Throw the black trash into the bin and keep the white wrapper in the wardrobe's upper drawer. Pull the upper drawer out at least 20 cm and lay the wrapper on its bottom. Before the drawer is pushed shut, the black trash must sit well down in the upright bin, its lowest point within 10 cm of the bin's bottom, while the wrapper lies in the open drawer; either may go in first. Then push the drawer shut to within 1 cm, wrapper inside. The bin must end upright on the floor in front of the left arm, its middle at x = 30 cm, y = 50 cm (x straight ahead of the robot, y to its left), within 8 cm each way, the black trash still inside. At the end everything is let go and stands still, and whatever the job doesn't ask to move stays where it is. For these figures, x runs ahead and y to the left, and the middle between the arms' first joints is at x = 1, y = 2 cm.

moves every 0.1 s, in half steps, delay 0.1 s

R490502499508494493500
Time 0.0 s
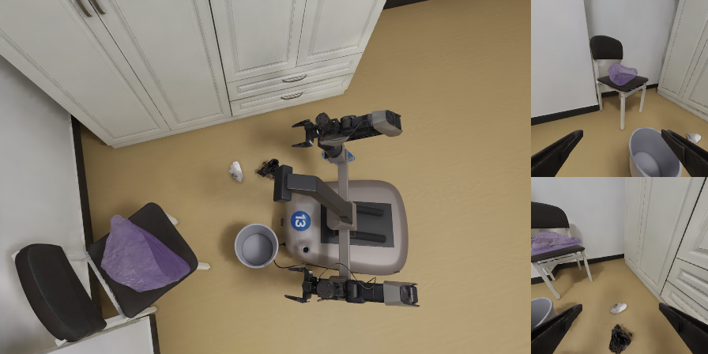C572 R533828409413549505506502600095 L523825247411543513512495599096

R480502495513490487500
R458510495522480476500
R442518498530474468500
R431540495527468460500
R427554495525466458500
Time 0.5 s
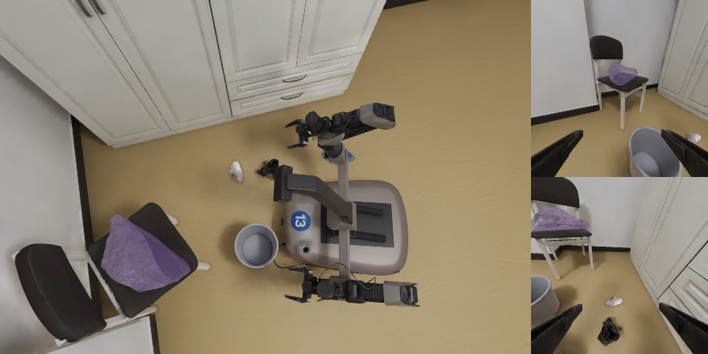C572 R522830407422562499484481597095 L523825247411543513512495599096

R430574507523468458500
R433586510521468460500
R443606514519468461500
R449616511515466461500
R463632514509466461500
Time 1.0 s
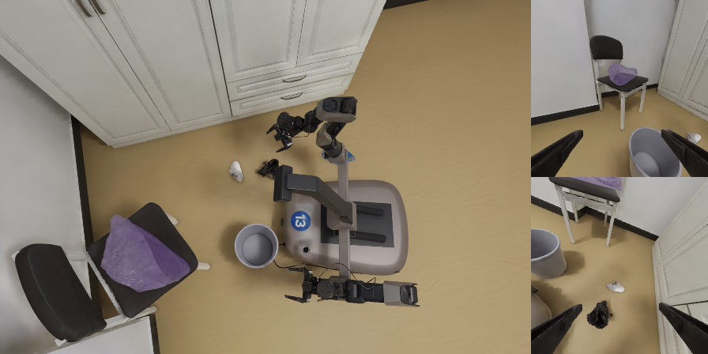C572 R507848408443582492447472580095 L523825247411543513512495599096

R471642516506464464500
R491654519504466466500
R505660520502466468500
R527664516498468468500
R539662515496470470500
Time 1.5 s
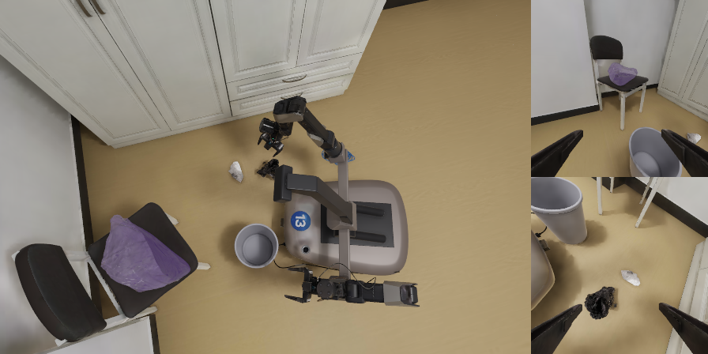C572 R502880411467592480418483555095 L523825247411543513512495599096

R557654512492472474500
R565646510491474479500
R567620506493480480500
R560596502493486484500
R542560501495492490500
